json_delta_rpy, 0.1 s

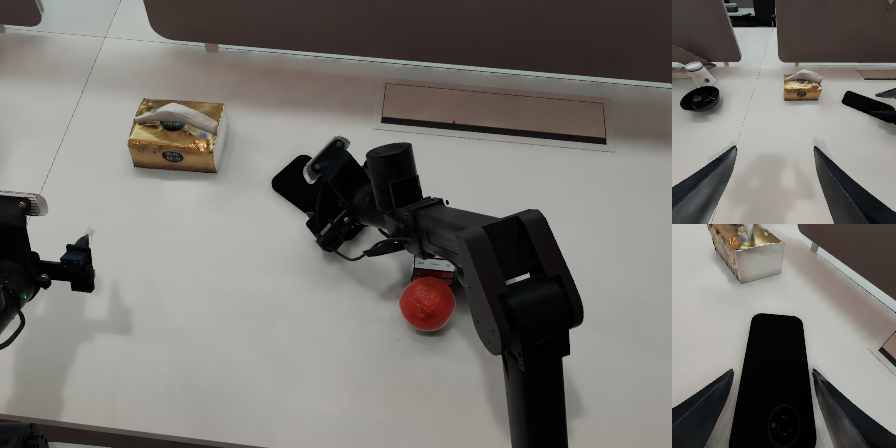R 466 -7 29, 51 60 -61, 82 -56 13, 86. L 267 322 166, 88 1 -48, 0 -100 0, 88. Camera -180 -91 960, 54 6 -84, 12 -99 0

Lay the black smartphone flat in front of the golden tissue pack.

{"right": {"position": {"x": 1.6, "y": -0.8, "z": -3.6}, "rotation": {"roll": 0.1, "pitch": 0.8, "yaw": 0.1}, "grip": 1.00}}
